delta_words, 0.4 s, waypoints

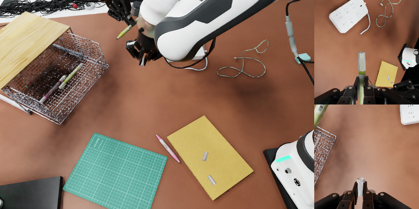R -64 517 501, -26 95 16, 96 26 3, 13. L -109 471 652, 59 71 -39, 59 -71 -39, 12. Camera 716, -2 85 53, 100 3 0

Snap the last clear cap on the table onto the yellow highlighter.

R left 53 up 25 near 20 tipnear 2 cw 13 tipleft 5 close 13 L right 0 tipaway 0 close 12
